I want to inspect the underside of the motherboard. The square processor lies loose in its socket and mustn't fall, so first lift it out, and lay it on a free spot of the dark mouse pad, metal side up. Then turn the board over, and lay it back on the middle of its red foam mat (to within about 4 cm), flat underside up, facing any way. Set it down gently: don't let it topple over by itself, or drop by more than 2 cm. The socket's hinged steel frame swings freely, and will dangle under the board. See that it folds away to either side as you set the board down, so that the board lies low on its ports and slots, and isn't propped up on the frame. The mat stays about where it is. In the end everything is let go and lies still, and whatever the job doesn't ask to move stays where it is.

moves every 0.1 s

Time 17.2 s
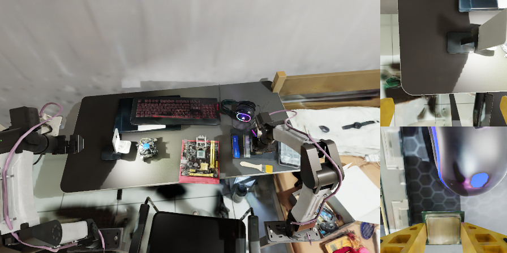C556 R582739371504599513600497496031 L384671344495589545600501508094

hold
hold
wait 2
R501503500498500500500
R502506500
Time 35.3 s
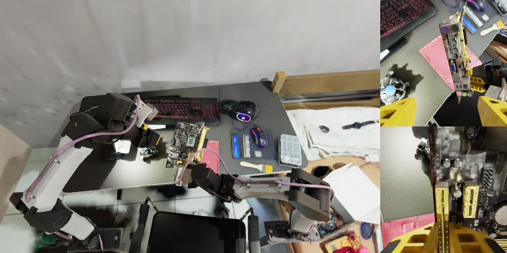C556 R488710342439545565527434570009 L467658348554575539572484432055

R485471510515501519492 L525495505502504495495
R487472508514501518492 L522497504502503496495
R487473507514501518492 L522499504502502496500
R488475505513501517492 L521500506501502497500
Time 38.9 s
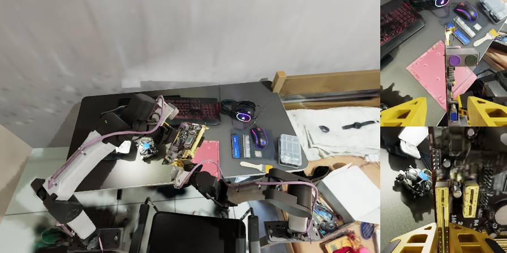C556 R483706345433516572544430556009 L483665354558572538568483429036

L509515506500500500488
L508513505500500500488
L507514505499500501494
L506515505
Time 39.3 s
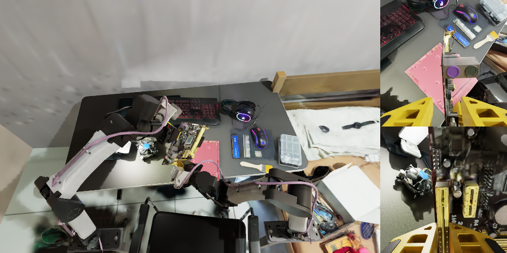C556 R483706345433516572544430556009 L485667355559571539568483428025

L506516505
L505514504499500501495
L505513503499500501495
L503512502499500501491
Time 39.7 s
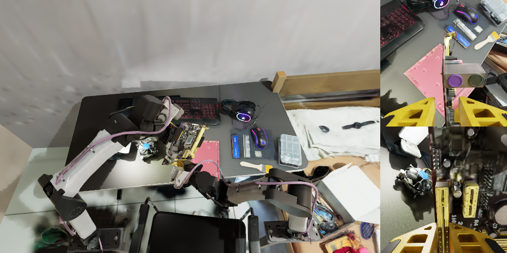C556 R483706345433516572544430556009 L487668356559571539567483428019

L502512502499500501493
L501511501
L500511500
L500509500
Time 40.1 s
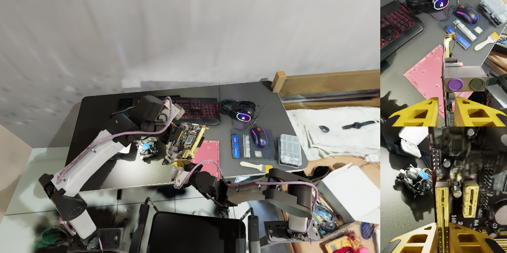C556 R483706345433516572544430556009 L487669357559570539567483428014

L499510500
L499508499498500502486
L499505500499500501486
L499502500
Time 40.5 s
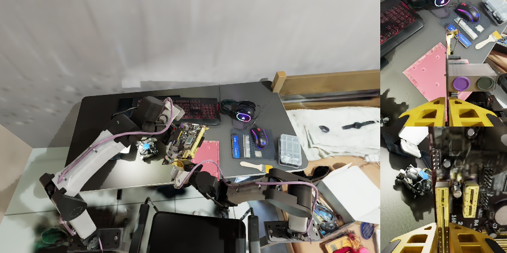C556 R483706345433516572544430556009 L487670357559571538568482429003

L500502499
L500502499
L499502500
L500502499
L500502499
L500502500
L499502500
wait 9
L499502499
hold
hold
hold
hold
hold
hold
hold
R500499500500499500540
R500499500500499500540
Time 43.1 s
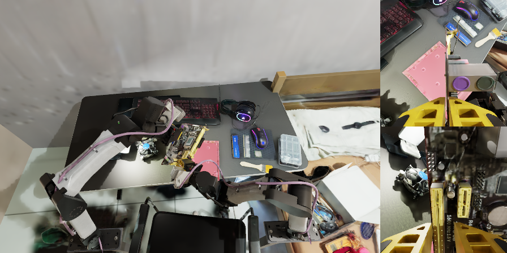C556 R482705344432515572544430556033 L487673356557573537567485427003

R500501500500500500530
R502507502 L504486501499496494498
R503518502498502494500 L509471505503496489498
R504523502497501492500 L511467507505496487498
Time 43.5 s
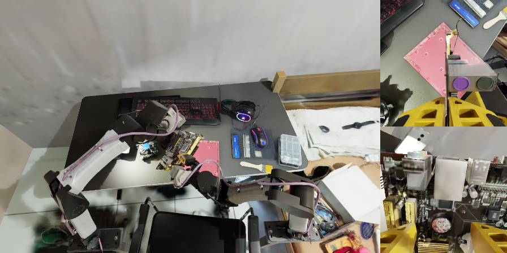C556 R482700344431509571547431555050 L484680355551580532567487427003

R503523501497501492500 L511467507505496488498
R503522501497501493500 L510470506505497489498
R508517495498501494500 L507476504505499491498
R512513489498500496500 L504485501503500494498
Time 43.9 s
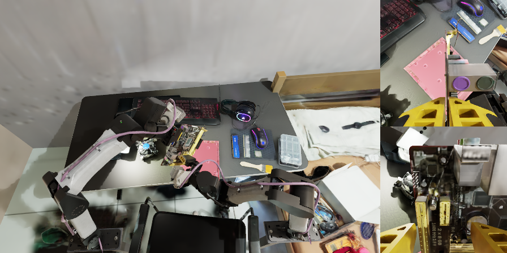C556 R483703344432514572545430555050 L487673357556574537569483429003

R523507480498500497500 L502491498503501499498
R532497474 L500494496503501502498
R530486473 L500495496503501503498
R531477479501499504500 L500495496506501506498
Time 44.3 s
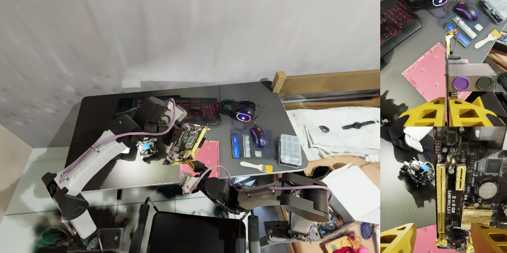C556 R492704338433517572542428556050 L489670356559572538567483428003

R535479486500500503500 L499496497509500510498
R540484490 L499498498510500512498
R542485496 L499500499511500514498
R542488502 L498504501512499516498
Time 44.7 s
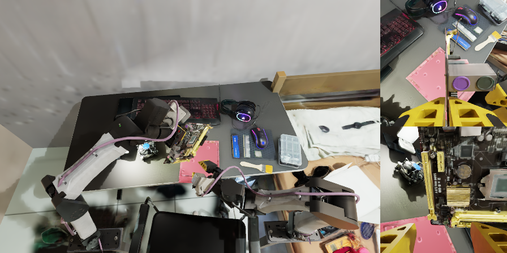C556 R505697336433514573545429555050 L491665353557570544566493426003

R544491506 L498508503512499518498
R528497502499497499500 L497515506508498516498
R526498501499496498500 L497518507508498517498
R527500503499495498500 L498521508509498518498
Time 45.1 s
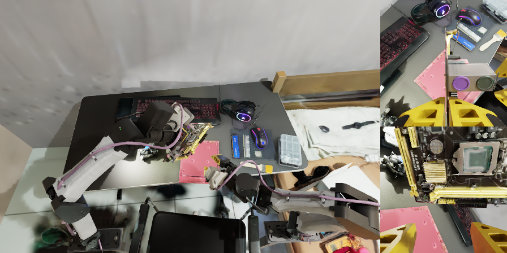C556 R515693339435513575547430554050 L492662351553569549566502424003

R537499506499496497500 L499520507511498520498
R526498503499496498500 L499519507509498517498
R524498500499494498500 L499518508510498517498
R526502501498494497500 L498518509511497518498
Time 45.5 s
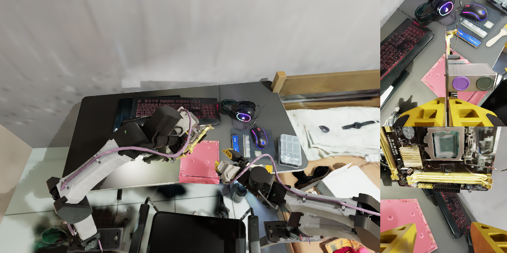C556 R527689344436513575548430553050 L494662349547570554564515424003

R535501504498494497500 L498519509513497520498
R524501501499495498500 L498519510510497518498
R521502498498493497500 L498520510511497518498
R522506499497492496500 L497520510512497519498
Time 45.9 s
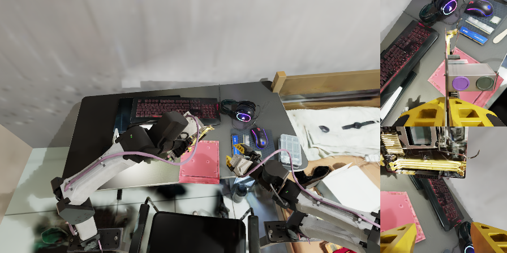C556 R536686348436512576549430552050 L496663348543569558562524425003

R531503503497493497500 L497521510514496521498
R528501501498493498500 L499526508517497523498
R519503497498491498500 L500532508519497525498
R505505493497491498500 L500538510521497527498
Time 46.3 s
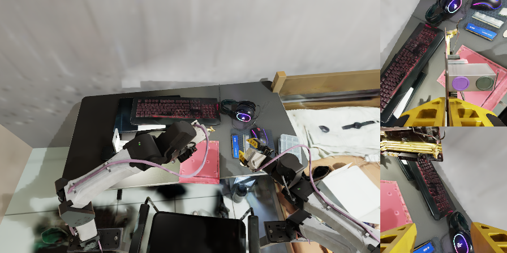C556 R550685353438514577549430552050 L499667345536566566556541428003

R498505491498491498500 L498538510522496527498
R493503491499493499500 L496536512524495526498
R493500492500494500500 L495535513526495526498
R494498494501495500500 L493537513527495526498
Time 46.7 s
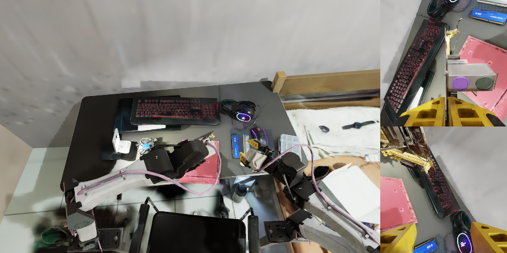C556 R550686352435516574546431555050 L502678344527562574545560434003

R496498495501496500500 L491537512527495526498
R497498496501497500500 L490538512528495525498
R498499497 L489538512528494525498
L489540513528494524498
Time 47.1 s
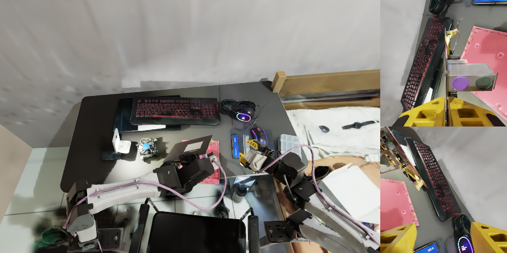C556 R549686351433515572544430556050 L503691343521552583532576444003

L488542513528493525498
L487533513524493522498
L486537512523492523498
L484535511522492522498
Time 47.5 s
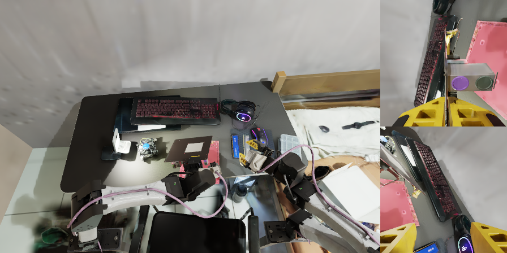C556 R549686351433515572544430556050 L504700344519542589523586455003

L483533510521491522498
L481534509519491522498
L480531508517491521498
L479527507516491520498
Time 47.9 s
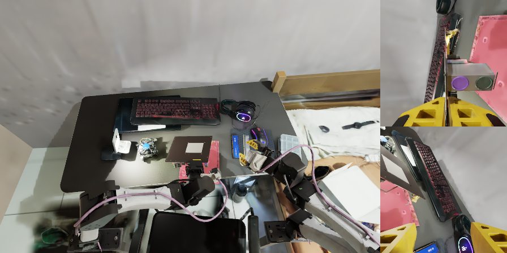C556 R549686351433515572544430556050 L505708345517530594515593467003

L479524506515490519498
L479523505513490518498
L478522504511490517498
L477523503509490517498
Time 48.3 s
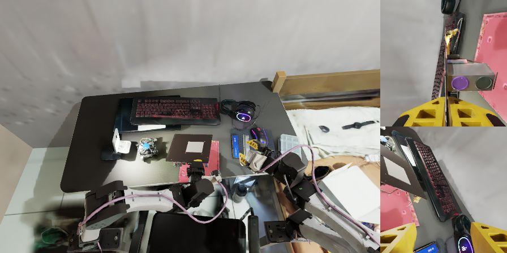C556 R549686351433515572544430556050 L506710346516523596512596475003

L476525503509490518498
L476528503509490519498
L476528502507490519498
L477526502506490518498
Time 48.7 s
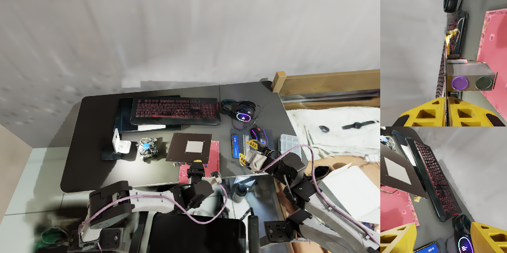C556 R549686350433515572544430556050 L506712346515520597510597479003

L477522501505491516498
L477520501504491515498
L476522501504491516498
L476523501503490516498
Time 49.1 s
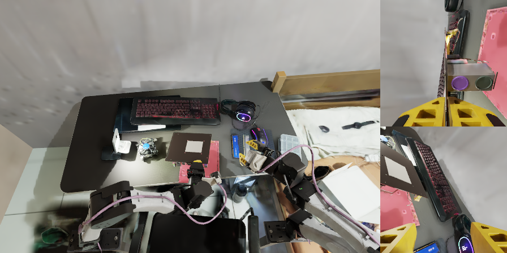C556 R549686350433516572544430556050 L505713346514518597507598481003

L478521501503491514498
L482514501502492511498
L487504501502494507498
L491497501502495503498
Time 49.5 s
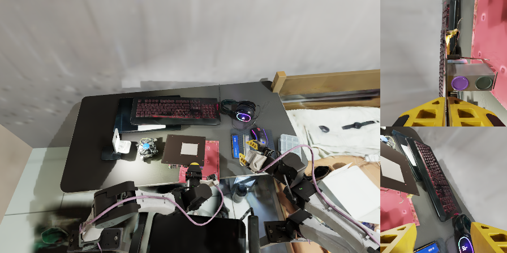C556 R549686350433516572544430556050 L501718346507518598498598482003

L495496501502497501498
L497497501
hold
hold
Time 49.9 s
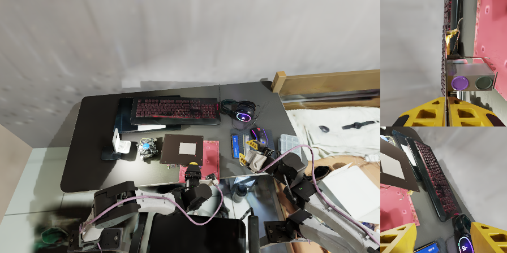C556 R549686350433516572544430556050 L500718346504517598497599483003

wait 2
L502501500
L503502500
L505504500
L507507499
L507508499
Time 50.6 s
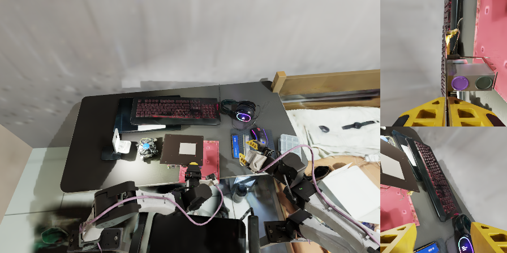C556 R549686350433515572544430556050 L500718346504517598497598483003

L509509499
L511507500
L512503501
L514500501500500496498
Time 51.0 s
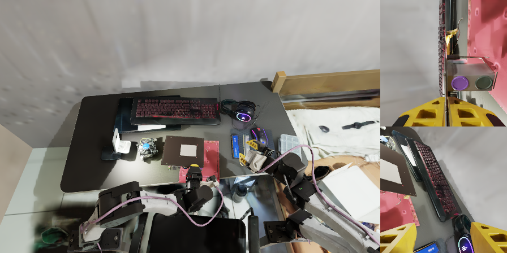C556 R549686350433515572544430556050 L501722346504518598494598482003

L515499500500500496498
L514499500500500497498
L513502499
L512504499
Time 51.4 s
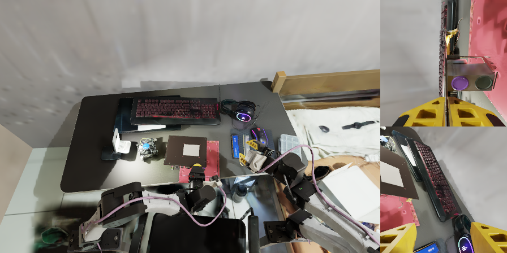C556 R549686350433515572544430556050 L504721346505517598497598483003

L511504500
L512503500
L512503500
L512502500
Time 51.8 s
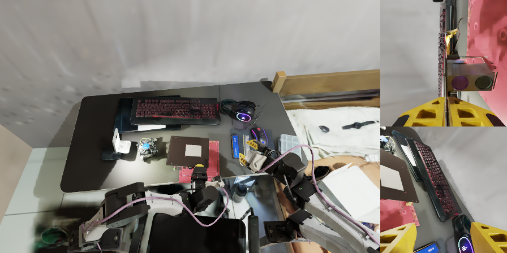C556 R549686350433515572544430556050 L507722346505517598496598483003

L512503499
L512503499
L511504500
L511504500
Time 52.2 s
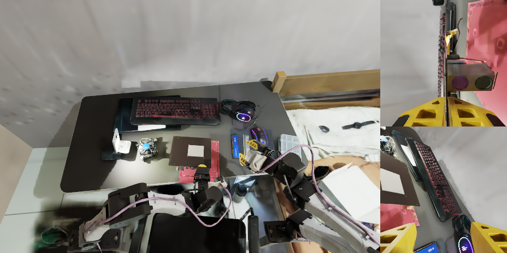C556 R549686350433515572544430556050 L509723346505517598497598483003

L511505500
L510505500
L510506499
L510506499
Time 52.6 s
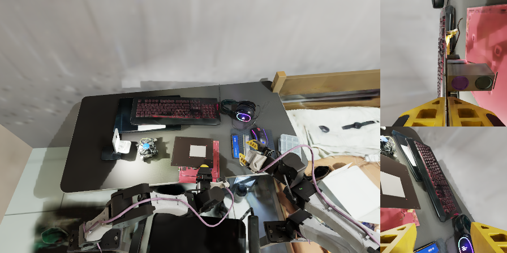C556 R549686350433515572544430556050 L511723346505517598497599483003

L510506499
L510507500
L510507500
L509507500
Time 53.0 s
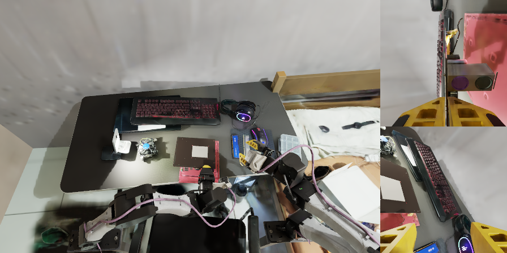C556 R549686350433515572544430556050 L514725346506517598497598483003

L509507500
L509507499
L509506499
L509506499
